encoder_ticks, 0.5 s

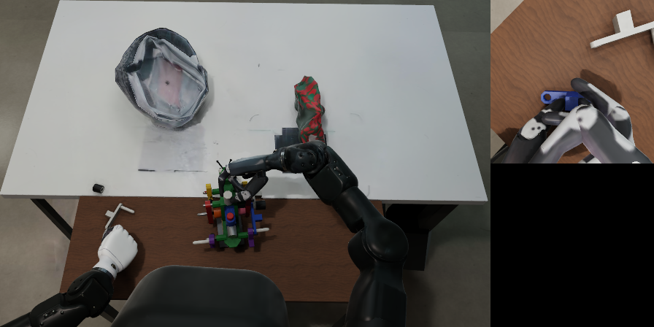R joints -72 -24 56 39 24 -14 54, 452 17 175, -79 57 -23, 58 82 3, 19, tips -74 91 151, -80 134 160, -83 101 130, -110 121 131, -96 103 84. L joints -18 53 -45 -32 86 10 -50, 369 297 16, 8 19 -98, 79 -61 -5, 13, tips 65 101 153, 68 139 158, 74 111 130, 101 133 132, 88 112 84. Camera 28 -40 1102, 49 2 -87, 5 -100 1
1229,1770,2685,2493,2320,1884,2658,19,-74,91,151,-80,134,160,-83,101,130,-110,121,131,-96,103,84,1847,2656,1536,1686,3032,2159,1477,13,65,101,153,68,139,158,74,111,130,101,133,132,88,112,84

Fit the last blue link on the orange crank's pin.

1227,1771,2688,2498,2320,1886,2663,0,-74,90,151,-80,134,160,-83,101,130,-110,121,131,-96,103,84,1766,2758,1637,1618,2745,2090,1492,0,65,101,153,68,139,158,74,111,130,101,133,132,88,112,84
